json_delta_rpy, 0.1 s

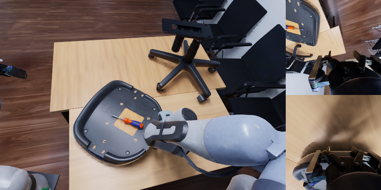R 308 -151 40, 1 19 -98, -93 36 6, 88. L 348 443 401, 47 1 -88, 0 100 1, 88. Camera 13 -8 912, 54 -4 -84, 11 -99 12

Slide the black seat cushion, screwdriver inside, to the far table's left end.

{"right": {"position": {"x": 9.4, "y": 27.6, "z": -0.4}, "rotation": {"roll": -0.2, "pitch": -0.5, "yaw": -2.2}}}
